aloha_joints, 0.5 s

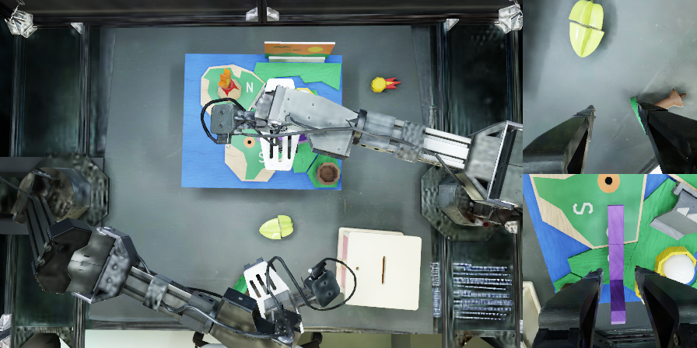R joints -16 18 -16 0 87 -13, 119 -41 178, 0 -1 -100, 100 -3 1, 28. L joints -23 41 -45 12 102 -49, -156 -10 142, 25 5 -97, -86 -45 -25, 37. Camera 6 -14 861, 5 2 -100, 0 -100 -2
[-0.404, 0.719, -0.783, 0.217, 1.773, -0.860, 0.62, -0.280, 0.313, -0.275, 0.006, 1.526, -0.233, 0.47]

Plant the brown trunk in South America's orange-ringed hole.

[-0.454, 0.802, -0.895, 0.103, 1.874, -1.216, 0.63, -0.280, 0.313, -0.275, 0.006, 1.526, -0.233, 0.47]
